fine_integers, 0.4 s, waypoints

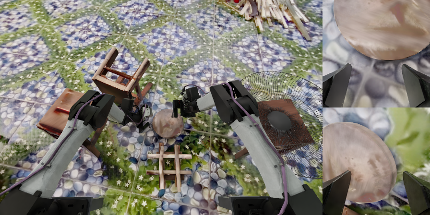R 456 -115 47, 33 39 -86, 16 -92 -35, 87. L 418 71 30, 14 -83 -54, -98 -19 4, 86. Camera 67 1 875, 47 0 -88, 0 -100 0
45579,-11462,4678,-27051,-1381,-5030,8700,41838,7070,3041,17955,-14585,9390,8642

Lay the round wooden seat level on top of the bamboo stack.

43865,-11104,4247,-26723,-1530,-4581,8700,41605,6472,2010,18472,-15662,8433,8686
